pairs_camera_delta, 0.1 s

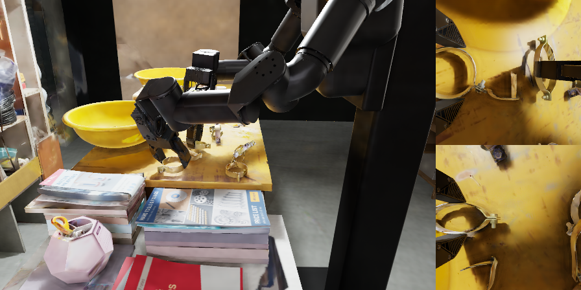R -87 -6 1167, -12 94 33, -31 28 -91, 46. L -137 58 1022, 17 63 76, 93 16 -34, 73. Camera 459, 1 -93 -37

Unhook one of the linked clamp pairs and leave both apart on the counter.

R: position x=+4 y=+5 z=+5 rotation rx=+0.9 ry=+0.9 rz=-1.0 grip=-46 | L: position x=-1 y=+5 z=-1 rotation rx=+0.3 ry=+1.3 rz=-0.5 grip=-41
